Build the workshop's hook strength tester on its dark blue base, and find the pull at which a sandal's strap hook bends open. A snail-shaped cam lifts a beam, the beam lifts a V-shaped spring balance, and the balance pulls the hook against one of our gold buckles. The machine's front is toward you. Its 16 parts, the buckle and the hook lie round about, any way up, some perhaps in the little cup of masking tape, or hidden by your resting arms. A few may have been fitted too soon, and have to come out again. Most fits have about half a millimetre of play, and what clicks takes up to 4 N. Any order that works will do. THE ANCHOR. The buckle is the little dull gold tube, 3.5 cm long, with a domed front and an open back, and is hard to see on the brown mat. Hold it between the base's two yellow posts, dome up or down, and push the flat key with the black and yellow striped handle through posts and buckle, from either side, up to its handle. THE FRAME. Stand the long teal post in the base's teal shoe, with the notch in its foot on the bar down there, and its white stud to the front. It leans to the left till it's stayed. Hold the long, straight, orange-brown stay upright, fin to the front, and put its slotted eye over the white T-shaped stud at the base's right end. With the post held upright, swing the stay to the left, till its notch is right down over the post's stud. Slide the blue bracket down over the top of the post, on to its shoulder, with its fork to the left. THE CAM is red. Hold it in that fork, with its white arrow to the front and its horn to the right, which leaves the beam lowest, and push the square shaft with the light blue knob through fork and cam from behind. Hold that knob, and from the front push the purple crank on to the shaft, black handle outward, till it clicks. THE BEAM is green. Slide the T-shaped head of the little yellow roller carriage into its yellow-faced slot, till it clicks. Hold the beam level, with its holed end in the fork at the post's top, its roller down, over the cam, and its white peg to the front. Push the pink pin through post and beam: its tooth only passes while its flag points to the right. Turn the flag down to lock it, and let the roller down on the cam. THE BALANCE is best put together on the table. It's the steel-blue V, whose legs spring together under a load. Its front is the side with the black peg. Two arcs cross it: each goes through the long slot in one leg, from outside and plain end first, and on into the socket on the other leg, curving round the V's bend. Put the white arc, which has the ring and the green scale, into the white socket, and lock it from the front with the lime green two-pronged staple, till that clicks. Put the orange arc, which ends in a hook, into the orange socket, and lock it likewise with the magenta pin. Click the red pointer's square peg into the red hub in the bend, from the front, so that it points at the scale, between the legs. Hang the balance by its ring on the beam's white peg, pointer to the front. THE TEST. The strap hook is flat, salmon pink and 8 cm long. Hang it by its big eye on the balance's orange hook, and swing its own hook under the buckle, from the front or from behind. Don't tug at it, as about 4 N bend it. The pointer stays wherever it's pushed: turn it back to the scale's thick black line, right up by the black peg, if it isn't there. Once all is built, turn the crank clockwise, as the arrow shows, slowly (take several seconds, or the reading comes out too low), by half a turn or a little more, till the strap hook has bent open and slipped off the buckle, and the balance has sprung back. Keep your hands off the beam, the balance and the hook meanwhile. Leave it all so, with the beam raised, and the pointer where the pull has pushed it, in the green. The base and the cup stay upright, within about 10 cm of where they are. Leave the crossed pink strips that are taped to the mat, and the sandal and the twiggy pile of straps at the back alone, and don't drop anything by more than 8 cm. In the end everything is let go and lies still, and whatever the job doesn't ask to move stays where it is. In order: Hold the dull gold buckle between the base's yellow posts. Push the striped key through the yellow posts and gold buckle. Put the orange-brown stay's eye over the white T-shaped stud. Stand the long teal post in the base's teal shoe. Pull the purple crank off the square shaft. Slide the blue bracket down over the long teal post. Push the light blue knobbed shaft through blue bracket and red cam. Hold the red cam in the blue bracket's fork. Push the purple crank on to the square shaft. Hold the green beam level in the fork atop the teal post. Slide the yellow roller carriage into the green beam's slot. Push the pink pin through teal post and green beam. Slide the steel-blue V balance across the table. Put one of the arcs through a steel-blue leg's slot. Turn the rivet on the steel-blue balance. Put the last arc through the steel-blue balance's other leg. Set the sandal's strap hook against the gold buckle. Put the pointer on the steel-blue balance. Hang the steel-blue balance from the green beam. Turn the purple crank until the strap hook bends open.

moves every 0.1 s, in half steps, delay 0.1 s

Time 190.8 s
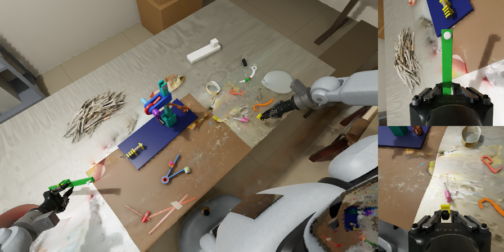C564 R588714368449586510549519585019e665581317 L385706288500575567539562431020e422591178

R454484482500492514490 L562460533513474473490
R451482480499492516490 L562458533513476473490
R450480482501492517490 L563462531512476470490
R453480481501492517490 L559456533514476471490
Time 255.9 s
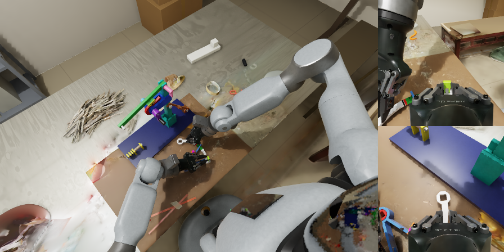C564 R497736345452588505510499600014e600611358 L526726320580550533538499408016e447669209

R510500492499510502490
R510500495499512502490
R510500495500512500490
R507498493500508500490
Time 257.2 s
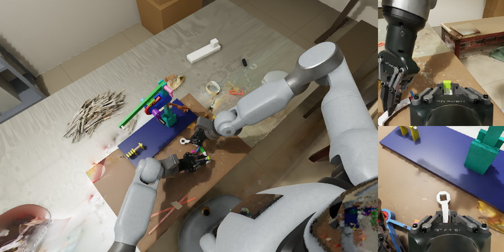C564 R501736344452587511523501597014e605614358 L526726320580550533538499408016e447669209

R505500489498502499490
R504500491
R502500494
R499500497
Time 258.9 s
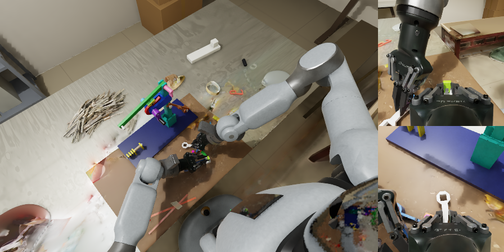C564 R503736338454588510524501597014e605614357 L526726320580550533538499408016e447669209

R502502497
R502502497
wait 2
L500502500
R501504498 L500504500
R501504498 L498508499
R501504498 L497510501
L496512502
L496514502
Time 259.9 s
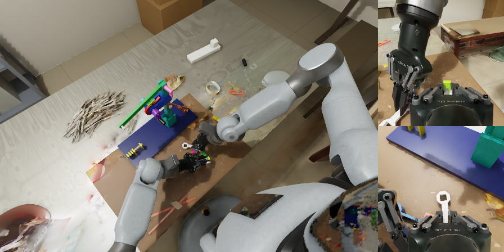C564 R504736338454588510524501597014e606614357 L527727320580550533538499408016e447670209

L496514502
L496516502
L496514502
L496514502
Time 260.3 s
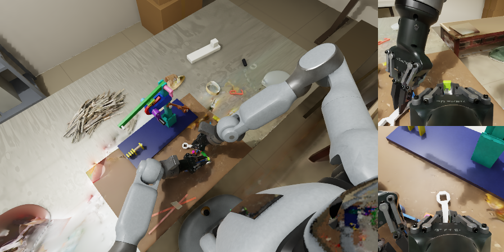C564 R504736338454588510524501597014e605615357 L527729320581550533538499407016e447670209

L496512502
L496512502
L496508502
L496506502
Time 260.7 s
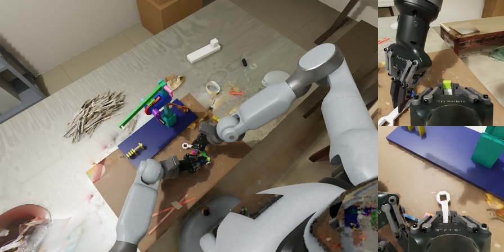C564 R504736338454588510524501597014e605615357 L527730320581549533538499407016e448670209

L496504502
L496504502
L497504501
L497504501
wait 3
L497502501500502500514
L497502501500502500509
L497502501500500500507
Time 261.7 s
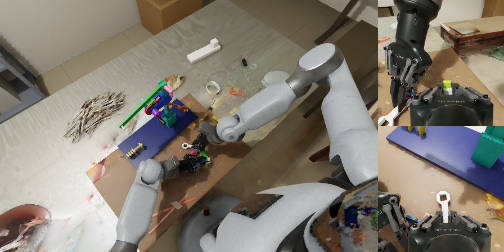C564 R504736338454588510524501597014e605615357 L526731320580550533538500407021e448670209

L507496497
L507496497
L504496498
L487486491
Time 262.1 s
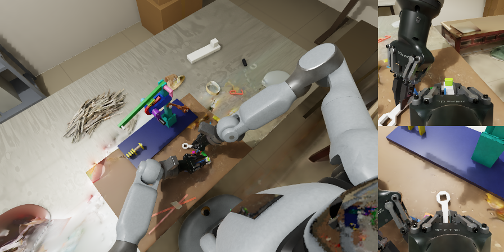C564 R504736338454588510524501597014e605615357 L526731320580550533538500408025e448670209

L470476483
L461476487500496500500
L469478489500492500500
L478492498497480501500
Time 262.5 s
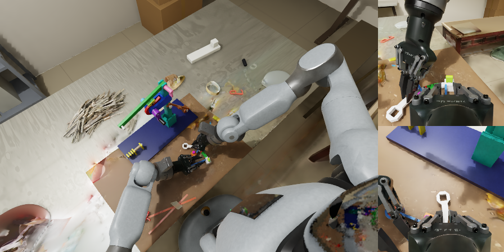C564 R504736337454588510524501597014e605615357 L519727318579550535540499408025e445668205

L484500506497468501500
L490502508498464499500
L490500508501464498500
L486498510501464498500e534512443
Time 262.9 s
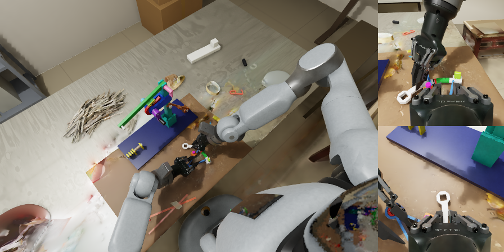C564 R504736337454588510524501597014e605615357 L514728321569551552560499420025e447667195

L487500509498466499500e541516448
L488496511500468500500
L491494511503472499500
L493496507501478498500
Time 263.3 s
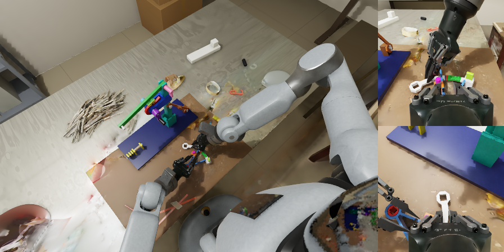C564 R504736337454588510524501597014e605615357 L510728323554551567578499438025e453670185

L496498507501482498500
L496496507503484499500
L498498503501486498500
L497498505501488498500
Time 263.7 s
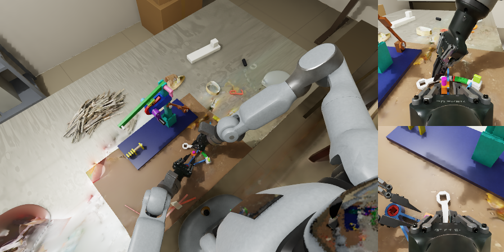C564 R504736337454588510524501597014e605615357 L508728325544551574586500449025e458671181

L496498507501486498500
L498498503501490498500
L504498500
hold
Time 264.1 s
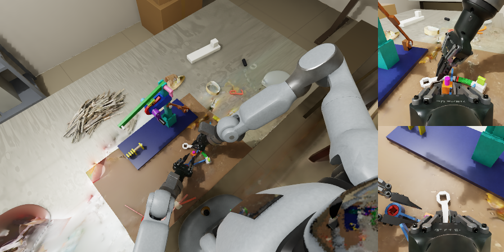C564 R504736337454588510524501597014e605615357 L506728326539550577590500456025e461672179

L504498500
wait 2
L509504508
L514512519498502499500
L511514519
L505514515
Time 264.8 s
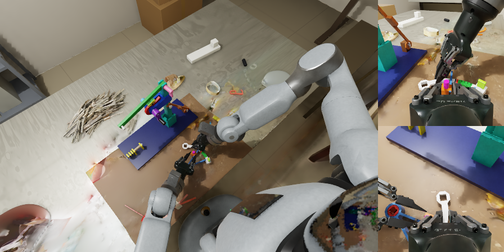C564 R504736337454588510524501597014e605615357 L508729328539550577589499455025e462673181

L505512508
L504508505
L501506503499500502475
L500504500500500500475
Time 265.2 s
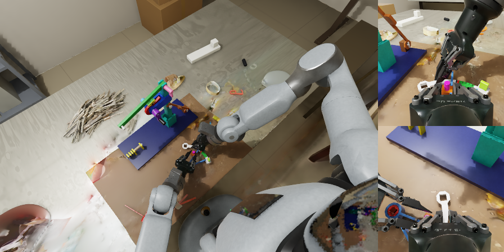C564 R504736337454588510524501597014e605615357 L509730330539550577589499455020e463675183

L498504499500500500485
L498504499498500499489
L501502498498500499489
L499502497499500502489
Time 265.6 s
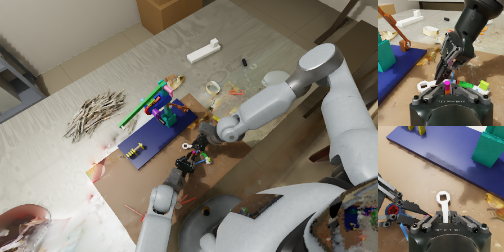C564 R504736337454588510524501597014e605615357 L509730330539550577589499455012e463675183

L498500499
L500496500
L500492500
L500488500
